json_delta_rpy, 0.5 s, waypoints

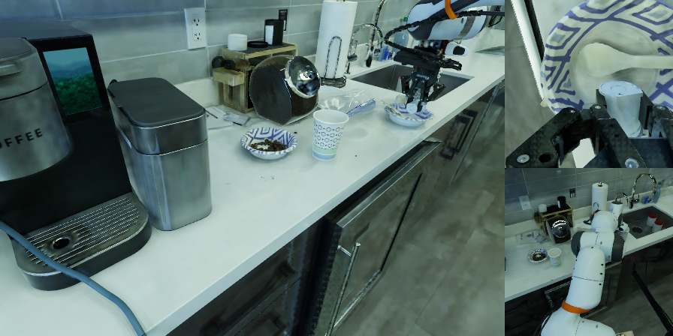R 666 -354 50, -1 0 -100, 100 7 -1, 34. Camera 91 566 404, 74 -40 -55, -46 -89 2

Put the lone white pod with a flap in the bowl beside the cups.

{"arm": {"position": {"x": 1.8, "y": -0.9, "z": -16.0}, "rotation": {"roll": -0.2, "pitch": -0.2, "yaw": 0.6}, "grip": 0.07}}
